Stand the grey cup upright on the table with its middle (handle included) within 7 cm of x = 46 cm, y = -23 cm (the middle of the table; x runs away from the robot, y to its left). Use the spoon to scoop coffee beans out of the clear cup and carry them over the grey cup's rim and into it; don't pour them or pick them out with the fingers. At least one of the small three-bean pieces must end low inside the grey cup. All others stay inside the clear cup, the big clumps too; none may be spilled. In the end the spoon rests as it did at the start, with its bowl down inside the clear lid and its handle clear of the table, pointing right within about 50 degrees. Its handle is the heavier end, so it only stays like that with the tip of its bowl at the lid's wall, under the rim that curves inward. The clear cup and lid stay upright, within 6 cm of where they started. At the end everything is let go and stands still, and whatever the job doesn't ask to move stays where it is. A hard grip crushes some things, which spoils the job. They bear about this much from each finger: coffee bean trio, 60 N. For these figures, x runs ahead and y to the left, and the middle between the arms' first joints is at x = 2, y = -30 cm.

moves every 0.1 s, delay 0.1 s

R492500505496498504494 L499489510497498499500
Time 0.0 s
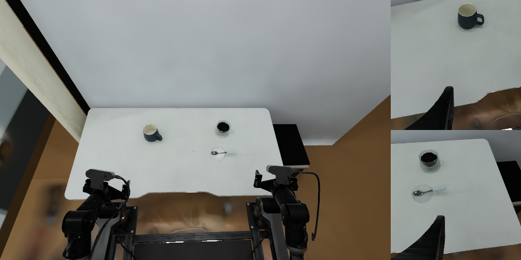C557 R573700327504561579600502493100 L425697318505568573599508486100

R484500511492497508494 L498478520495496497500
R485499510493497507500 L498479519496496497500
R482496513493497509493 L498477526497495497500
R481495516492497510493 L498477531495495497500
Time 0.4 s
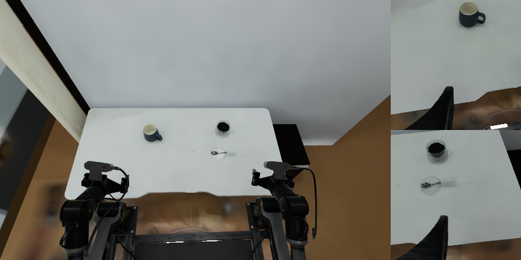C557 R570701329498568573600508495092 L424692322504572569599505489100

R480496518492497510500 L498476535495495497500
R480496520492498511492 L498478539496495496500
R480496521491498512493 L499481542496494496500
R480496521492499512500 L500484541496495496500
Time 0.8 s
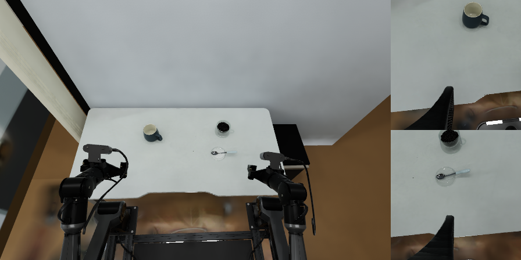C557 R563702334486577562598521495081 L423685334503578562600501494100

R481497522492500512493 L500488543496495497500
R482498524492502513493 L500491545496495498500
R484499524492503512500 L501493543496495498500
R485500525492502512492 L502496544496495498500
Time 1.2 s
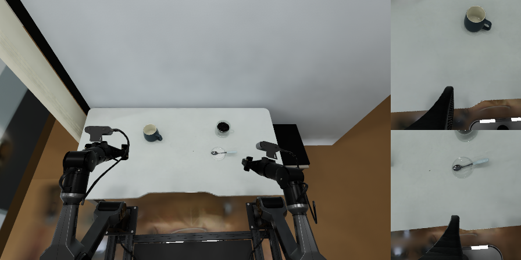C557 R556703340476581553594534491074 L422683347501582557600498500100

R485501526492503512492 L502499545496496498500
R487501526493503512500 L502501543497496498500
R488502527493504512493 L503504543497496498500
R488504529492505512493 L503507544497496498500
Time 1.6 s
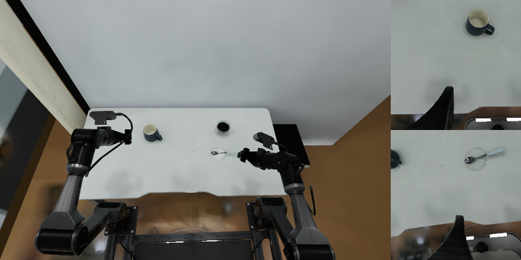C557 R552705347466583544588545483064 L423684360500586551600497505100

R489504528493505511500 L503509542497496499500
R491506529493506511493 L504511542498496499500
R492508529492507512493 L505513542498496499500
R493509528493507511500 L505514540498497499500
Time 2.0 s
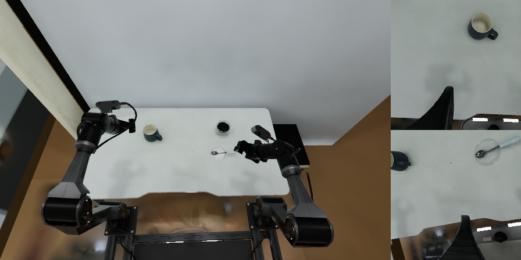C557 R548707354460583538581552473056 L423688372499589546600497509100

R494511529493507511493 L505517539498497499500
R495513530492508511493 L505519539497497499500
R496513529493508510500 L506519537498497499500
R498515528493509509493 L506522536498497499500
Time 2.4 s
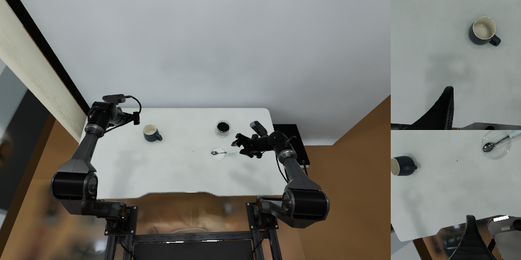C557 R546713362452582531572557460048 L423695383498591541599496512100

R499518529493510509494 L506524536498497499500
R500518528493509509500 L506523534498497499500
R501520527493510508493 L507526533498497499500
R501522527492510508493 L507528532498497499500
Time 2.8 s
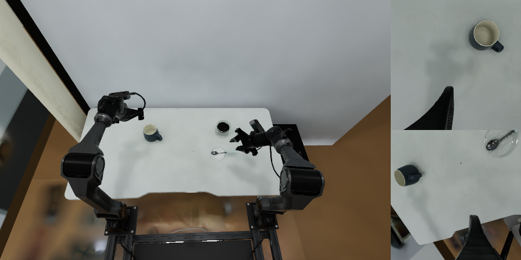C557 R545720370447580528561558446040 L424704394497593537599497516100

R502522525493510508500 L507527530
R503524524492511507500 L507529529498498500500
R504527524492511507500 L507531528498497500500
R504527522492511506500 L507530526498497500500
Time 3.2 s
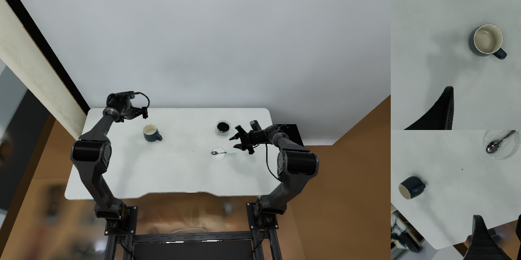C557 R545730378444579525547555432035 L426716403496595532598497519100

R506530521492512506500 L507532525499497499500
R507532520492512506500 L507534524499498499500
R507531518492511505500 L507532522499498499500
R507533516492512505500 L507534521499498500500
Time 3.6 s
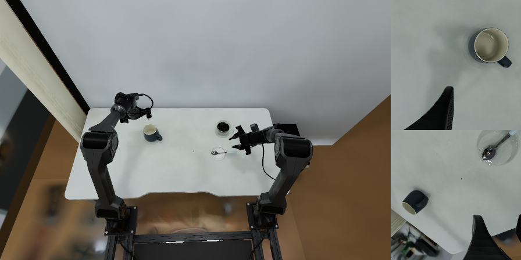C557 R547739383443578524535550421035 L426727409496596528598498522100

R507535515492512505500 L508536520499498500500
R508535513492512504500 L507534518499498500500
R509536511492512503500 L507536517499498500500
R509535509492511503500 L507534515499498500500
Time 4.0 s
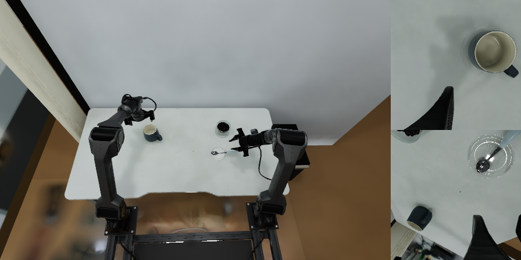C557 R549753386443579523520541411035 L428741415495597524597499525100

R508533507493510503500 L507531514499498500500
R506525506495508502500 L506523511
R505520505496507501500 L506518509500499500500
R505516504497505501500 L505514508
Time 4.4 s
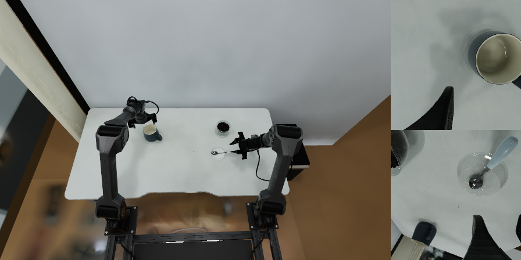C557 R550763387443580522510533406035 L428751417494598521596500527100

R505514503497504501500 L505512507
R504512503498504501500 L505510506501499499500
R504510503498504501500 L505508506
R503509503499503501500 L505507506
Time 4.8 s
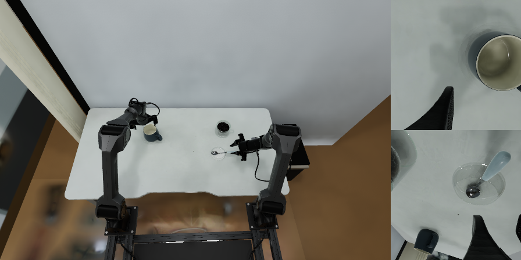C557 R551767387444580521506529405035 L429755418494598520596501527100

R503509503499503501500 L505507506
R503509503499503501500 L505507506501499500500
R503508503 L505506505
R503505503 L505503504
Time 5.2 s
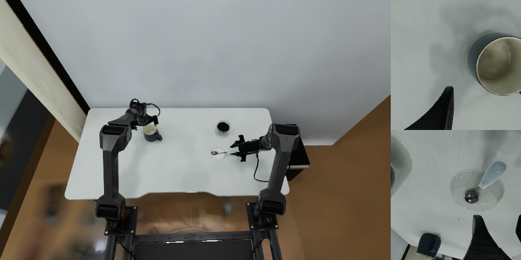C557 R552770387444580521503527404035 L429758418494598520596501528100

R503502503 L504501504
R502500503 L504499504
R502500503 L504499504
R502500503 L504499503
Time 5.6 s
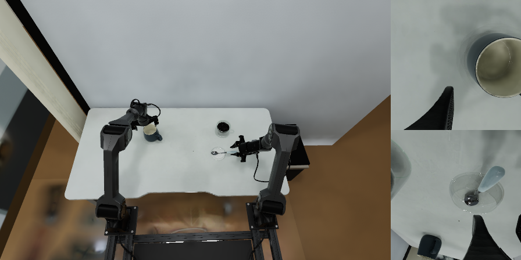C557 R552771387444580521502527404035 L429758419494598520596501528100

R502500503 L504499503
R501500502 L503499502
L502500502
hold
hold
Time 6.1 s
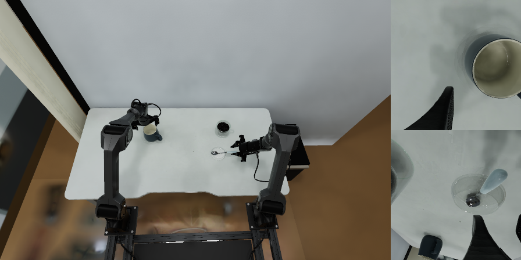C557 R552771387444580522502528404035 L430758419494598520596500528100

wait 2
R499505502 L505501500500496499500
R499511505499500500500 L510503500500491499500
R498516506 L510514502499491499500
R497518506 L507524503499493500500
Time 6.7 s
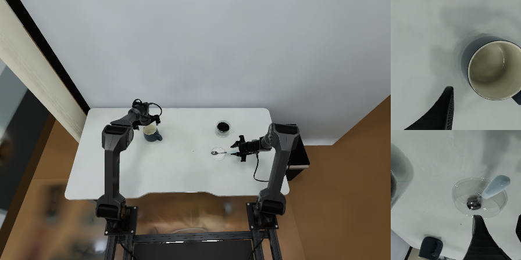C557 R553774389444580522502527404035 L433759421493597522594499534100

R496517505 L501531502498496500500
R496515504 L498530503
R496512503 L497522504
R497509502 L497516504
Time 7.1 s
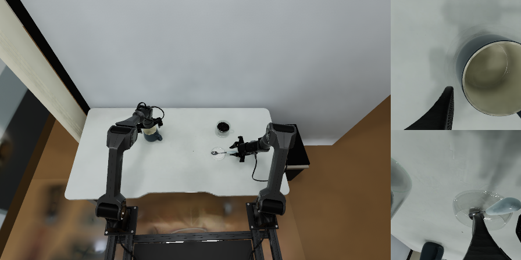C557 R552778390444580521501527404035 L433768421492598519593500537100

R497508502 L496513504
R498507502 L495512504
R498506501 L495511503
R498504500 L495508502
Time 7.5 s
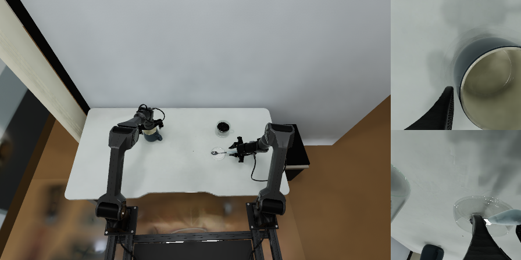C557 R552781391444580522501527404035 L433773422493598519593500537100

R498504500 L495506502
R498504501 L495506503
R498505501 L495507503
R497505501 L495508502
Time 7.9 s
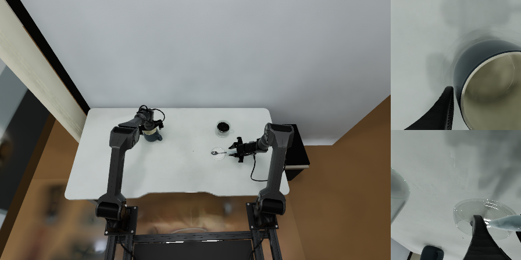C557 R551782391444580522501527404035 L433775423493598519593500537100

R498504500 L495506501
R498502500 L496503500
R499501499500500500494 L496500500
R499501499500500500494 L496499501
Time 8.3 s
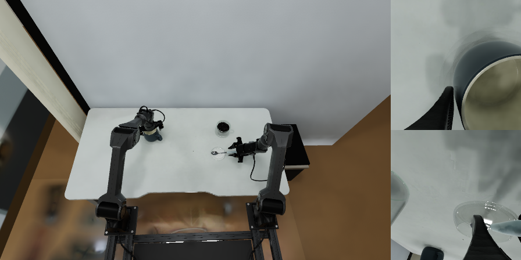C557 R551783391444580522501527404032 L433777423493598519593500537100

R498501499 L496500500
R498501499 L496499500
L496500500
L497500500
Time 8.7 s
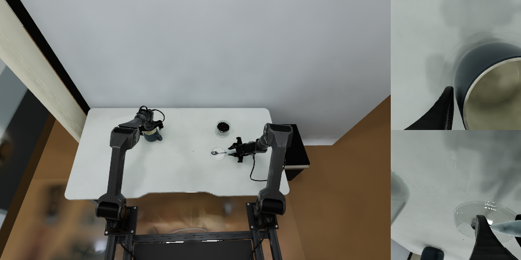C557 R551783391444580522501527404030 L432777423493598520593500537100

hold
hold
hold
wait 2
R500500499500500500470 L501500500500500500460
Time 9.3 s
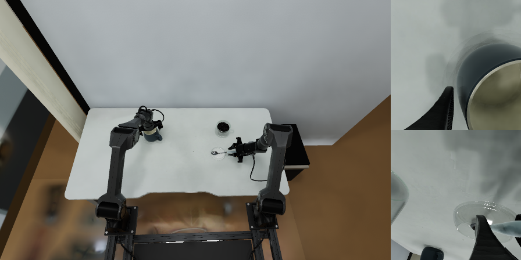C557 R551783391444580522501527404030 L432777423492598519593500538100

R500500500500500500470 L500500500500500500460
R500500499500500500485 L501500500500500500460
R500500499500500500489 L501500500500500500460
R500500499500500500489 L501500500500500500460
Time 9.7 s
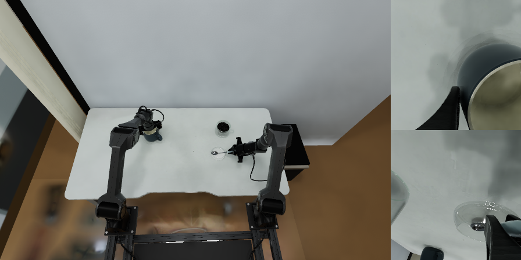C557 R551783391444580522501527404012 L432777423492598519593500538089

R500500499499500500489
hold
hold
hold
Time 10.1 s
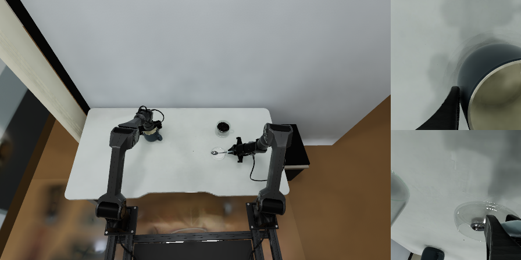C557 R551783392444580522500527404012 L432777423492598519593500538089

hold
R504497499 L504490498
R508493499 L507481497
R512488499 L514475494500501500490
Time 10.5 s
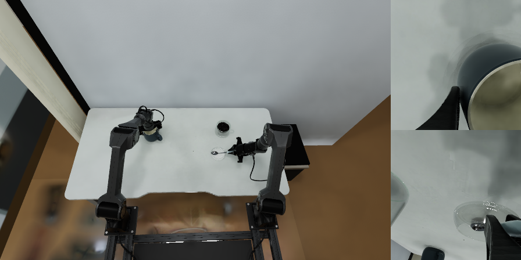C557 R551783391444580521501526403012 L432777423492598519593500538089

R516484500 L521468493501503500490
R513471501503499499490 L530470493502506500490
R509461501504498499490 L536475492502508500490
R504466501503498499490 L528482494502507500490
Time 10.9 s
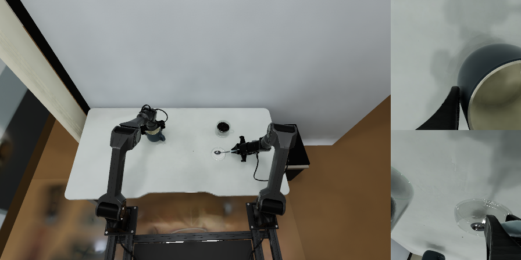C557 R555776391445581522503528404012 L441771419493598519595501533089

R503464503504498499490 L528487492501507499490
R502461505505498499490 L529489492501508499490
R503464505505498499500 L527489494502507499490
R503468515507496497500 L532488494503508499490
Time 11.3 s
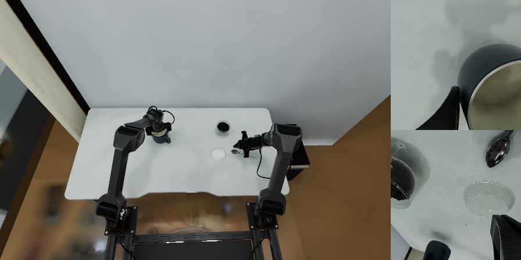C557 R556766393447581524506532405000 L448770416494598517596501526089

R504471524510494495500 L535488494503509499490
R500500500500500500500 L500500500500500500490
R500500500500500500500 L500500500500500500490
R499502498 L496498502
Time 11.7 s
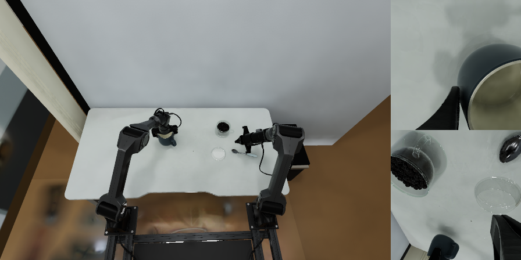C557 R557761395448582526510536407000 L456771413495598517598501520089

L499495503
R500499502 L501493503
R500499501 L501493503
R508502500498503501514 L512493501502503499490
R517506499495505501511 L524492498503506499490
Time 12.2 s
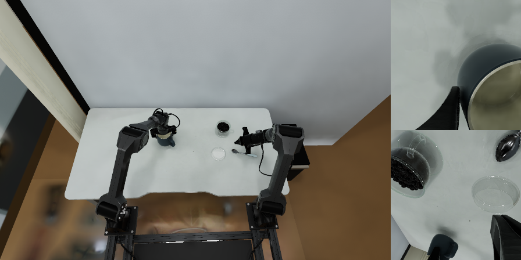C557 R557762395448582525509535407004 L455772413495599516598502521089

R528511497490509502518 L536492496504509499490
R536514496487512503511 L544491494505512498490
R540516494486513504517 L543493495505511498490
R538515494486513505512 L538495496504510498490
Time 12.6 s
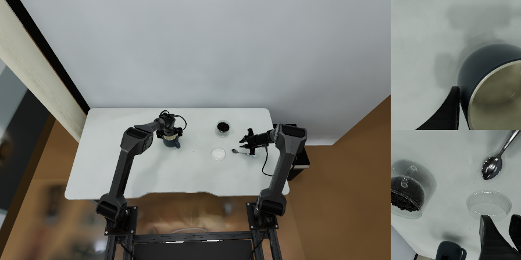C557 R566766394450584522499525403024 L465772410497598518599501511089

R527510495490509504506 L525495499503507499490
R522508496491507503500 L516499502503504499490
R520507497492506503500 L510502504503502499490
R519507497493506503500 L508503505503501499490
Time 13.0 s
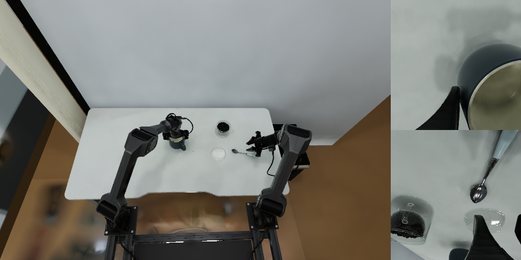C557 R576770393450585517488513402033 L473773408498598520600501504089

R517506497494506503500 L509502505503501499490
R512504497495504502500 L508499506503501498490
R510502498496504502500 L507497507503501498490
R509502499497503502500 L506497507503500498490
